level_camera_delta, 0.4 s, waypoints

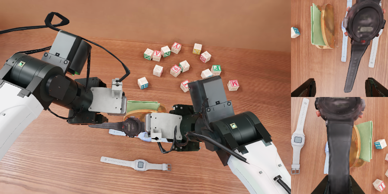R 64 583 248, -46 81 35, 2 -39 92, 18. L -91 550 280, 40 90 19, -5 23 -97, 47. Camera 805, 2 87 50, 100 -2 0

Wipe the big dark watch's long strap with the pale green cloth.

R500500500500500500482 L538540546485500495501
